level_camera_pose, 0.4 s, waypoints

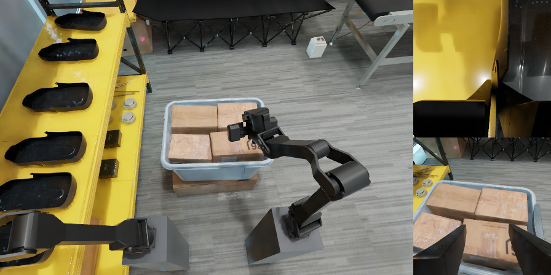R 134 768 524, -22 59 78, 97 6 23, 44. L -628 766 23, -9 100 4, -8 -5 100, 3. Camera 860, -2 86 52, 100 3 0
R534692381478559578597506523044 L343692256491600504492495600003

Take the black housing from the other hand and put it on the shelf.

R534692381478559578597506523043 L342703255496600505492494600000
